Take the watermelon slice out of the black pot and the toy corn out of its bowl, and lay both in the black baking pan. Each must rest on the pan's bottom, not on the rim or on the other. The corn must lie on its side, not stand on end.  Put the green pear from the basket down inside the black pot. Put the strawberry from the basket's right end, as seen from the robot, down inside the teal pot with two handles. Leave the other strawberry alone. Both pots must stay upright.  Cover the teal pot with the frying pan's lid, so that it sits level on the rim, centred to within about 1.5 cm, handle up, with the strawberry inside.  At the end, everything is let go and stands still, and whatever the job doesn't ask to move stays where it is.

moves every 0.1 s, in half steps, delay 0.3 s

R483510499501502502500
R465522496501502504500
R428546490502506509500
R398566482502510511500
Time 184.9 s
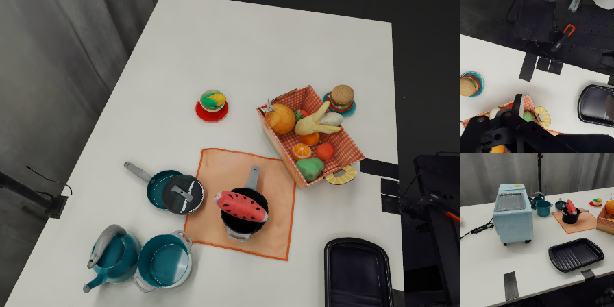C563 R610585316516599504505503400088e708521268

R370588474500512513500
R352600472500514516500
R343606471500516516500
R339608472500516516500
R339606472500518516500
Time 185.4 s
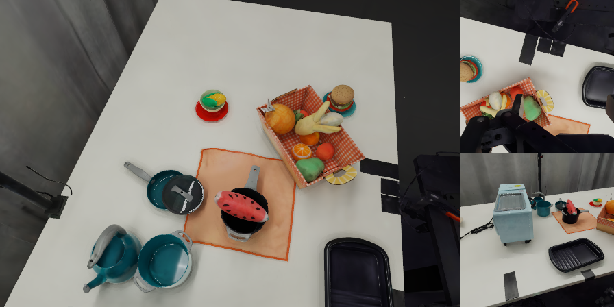C563 R595594315509599505501505400088e701518270

R338606473500518516500
R333602474499518517500
R330600477499516517500
R329600478499516517500
R326600478499516517500
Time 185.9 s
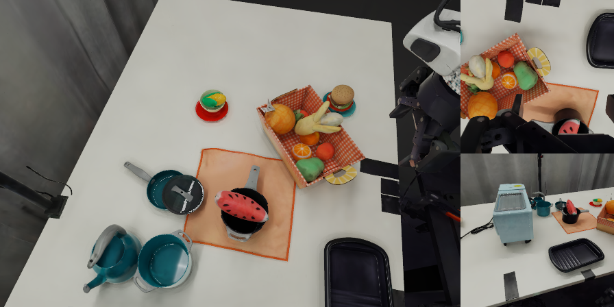C563 R567615310498600506492506401088e678514274

R325602477497516515500
R323604478497516515500
R324604479496516517500
R324602479497516518500
R348588483497514515500
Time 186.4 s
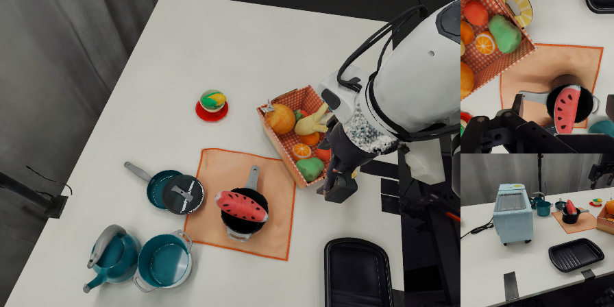C563 R539633305488599507483505402088e651518275

R369572486498514513500
R404550490498510510500
R431530493497508508500
R456512495497506505500
R472500495498504504500
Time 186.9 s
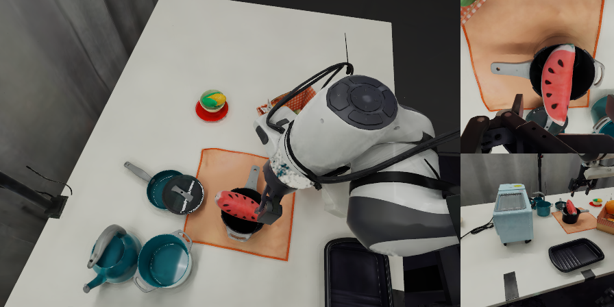C563 R514651301480598507475502403088e628529276

R480494496
R486494496
R489496496
R490498495
R492500497
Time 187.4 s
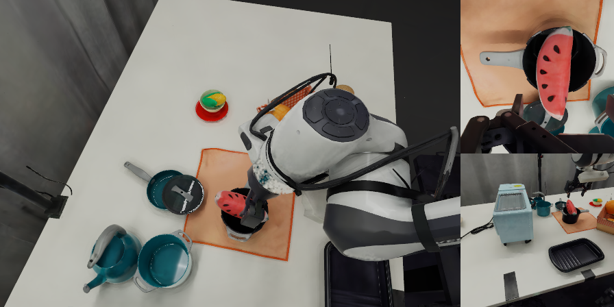C563 R508654301478597508474502404088e623534276

R493500495
R496502498
hold
hold
hold
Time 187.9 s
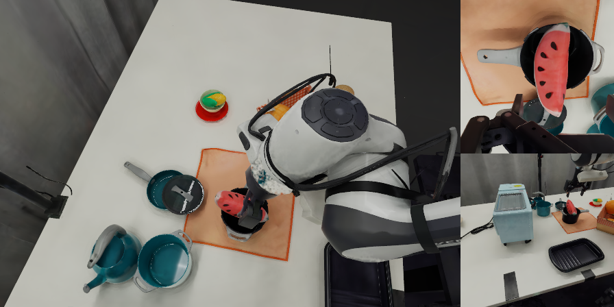C563 R507653300477597507473501404088e622534276

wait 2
R492522507500500500482
R485544510500500500482
R483562514500500500484
R485572516500500500494
R488570513
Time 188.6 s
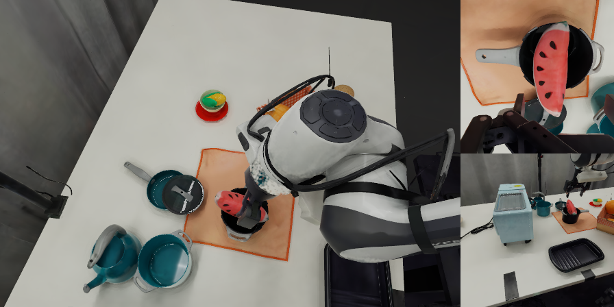C563 R506654300477597507472500404081e621535276

R491562511
R491556508
R494550505
R498548504
R504548502
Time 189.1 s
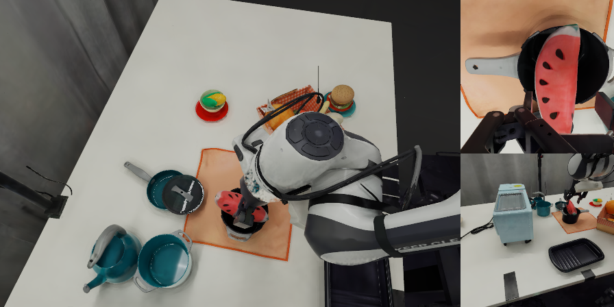C563 R505667302477597508471501404070e615541276

R504534502
R503518503
R501506502
hold
R500496500
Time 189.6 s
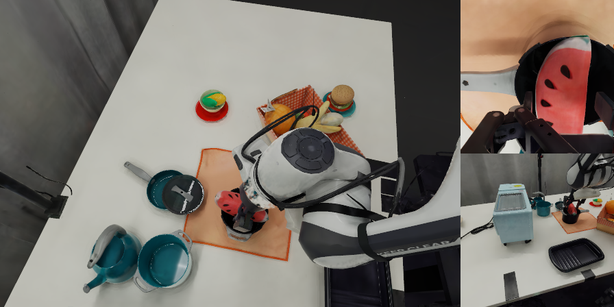C563 R505676302477597508471501404070e612545277

hold
hold
R503498503
hold
hold
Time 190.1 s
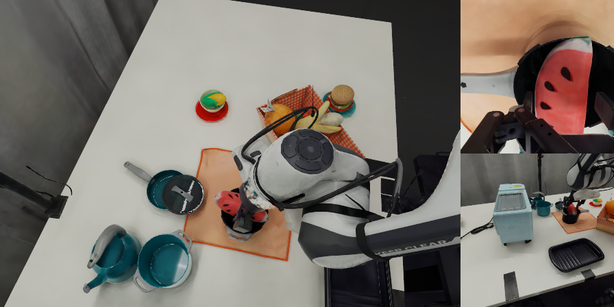C563 R505676302477597508471501404070e611546277

R502496499
R500496497
R502496499
hold
hold
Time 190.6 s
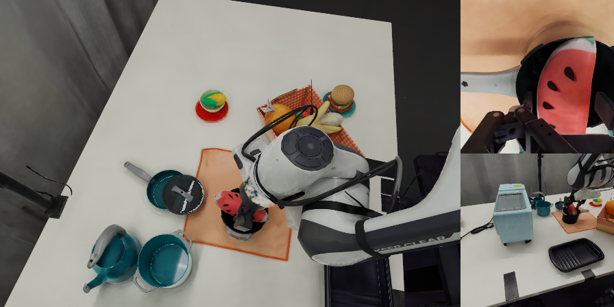C563 R505676302477597507472500404070e611546278

hold
hold
hold
R504500499
R504502499
R504502499
R504502499
R504502499
R504500499
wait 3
R502498499500500500460
R500500500500500500460
R500500500500500500460
R500500500500500500460
R500500500500500500460
R500500500500500500460
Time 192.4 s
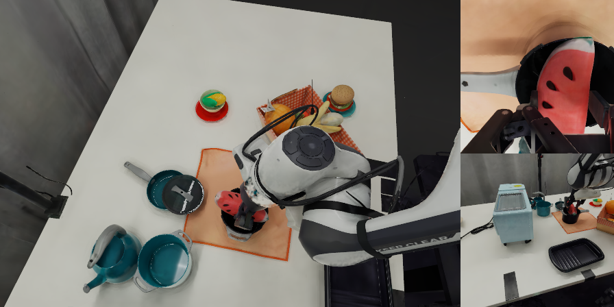C563 R505676302477597507472500404054e612545278

R500502500500500500462
R500500500500500500462
R500500500500500500462
hold
hold
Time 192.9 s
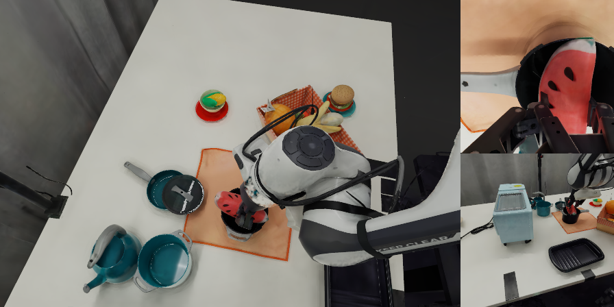C563 R505675302477597507472500404039e612545278

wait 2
R504476499
R509450498
R510418497
R513394497
R543394479506482495490
R571406463511466491490
R602450447515440484490
R620488437518424482490
R630516433520412480490
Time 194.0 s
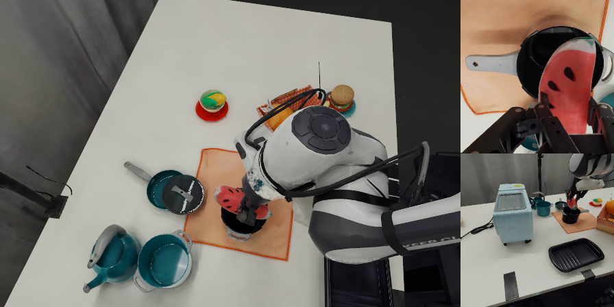C563 R506661300476597506476500403039e619538276

R634530432520406480490
R631530432518404482490
R627526433515402484490
R623522434514402485490
R621520436512402487490
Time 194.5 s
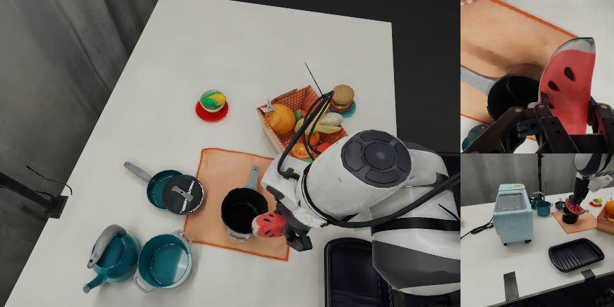C563 R528661287486599505525509404039e630528274

R618520438510400487490
R615520438508400488490
R608518442505406488490
R601518445504410489490
R574510460503428495490
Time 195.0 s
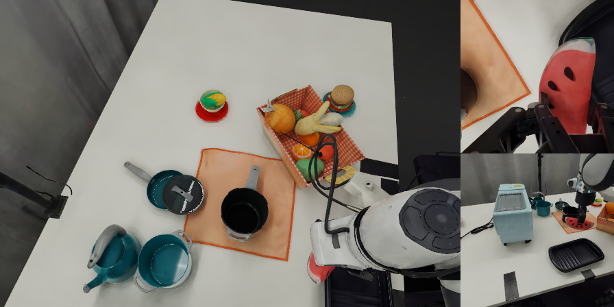C563 R553668272497600506578506437039e638523271

R549504474502446499490
R519496492503468503490
R498492501502482506490
R485490507501490507490
R480490507501494507490
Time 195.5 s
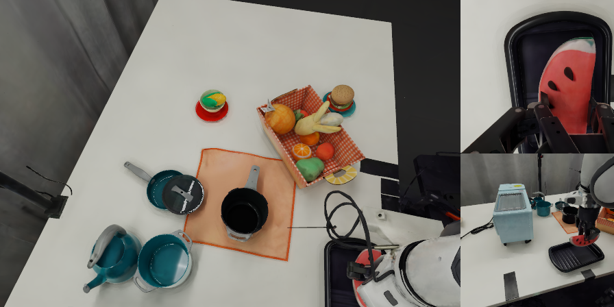C563 R572673262504600506598497480039e644520269

R480490507501496507490
R478490505501496507490
R481492506502496506490
R487494503
R493498501
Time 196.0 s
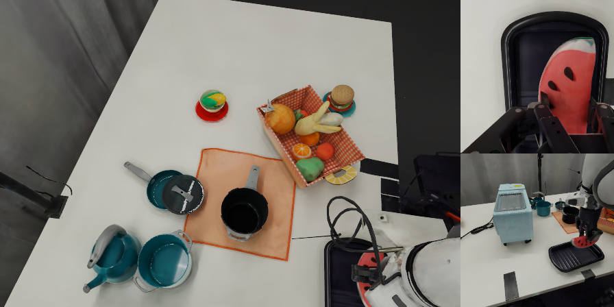C563 R573673262503600506599498485039e645520269

R496500498
hold
hold
hold
hold
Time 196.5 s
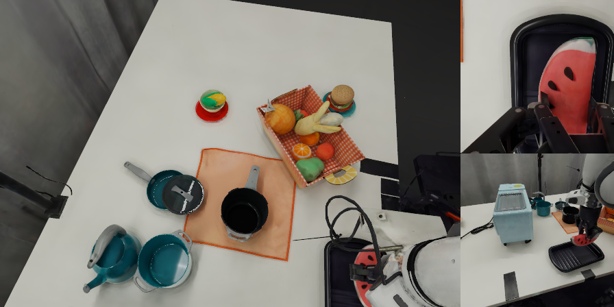C563 R571672262501600507599500487039e645520269

R486520502
R475538505
R475554505
R480566504
R485574505
R490574503
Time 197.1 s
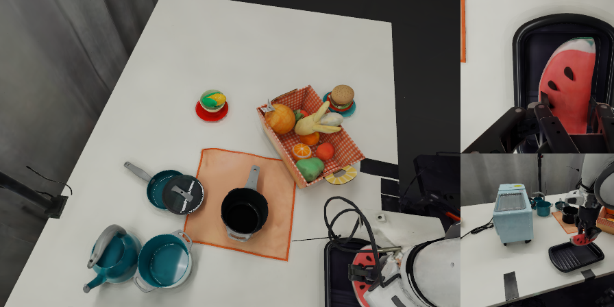C563 R570673262500600508599501487039e644520269

R494572502
R496568501
R497550500
R496534498
R494520500
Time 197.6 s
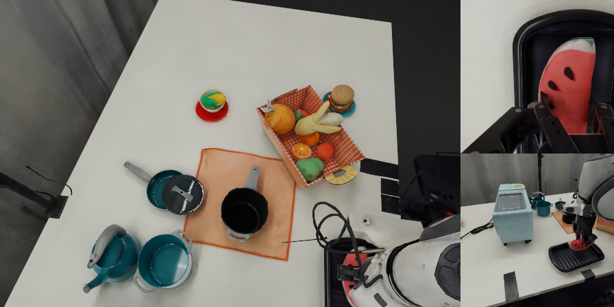C563 R569683263500600507599501486039e634525271

R496512501
R496510501
R497510503
R498510501
R498508501
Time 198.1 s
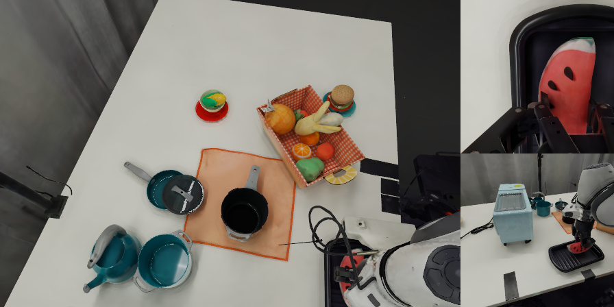C563 R569687263500600506599500486039e630528271

R500506500
hold
hold
hold
hold
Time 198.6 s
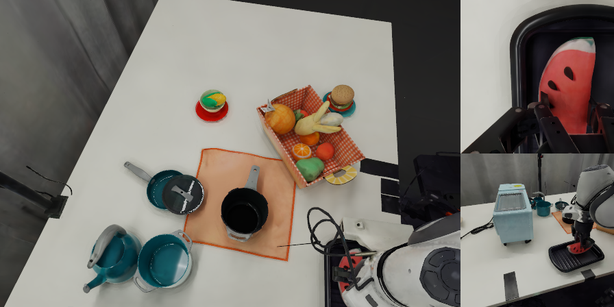C563 R568688263501600507599500486038e629529270

hold
R500498500500500500524
R500498500500500500524
R500498500500500500524
R500498500500500500517
R500498500500500500509
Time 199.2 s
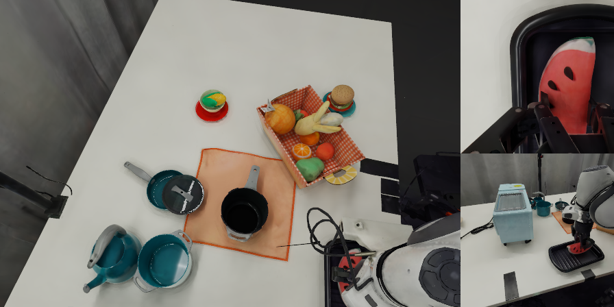C563 R568688263501600507599500486041e628529270

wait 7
R503472500
R506448500
R505418503
R509398508
R500400531498522501487
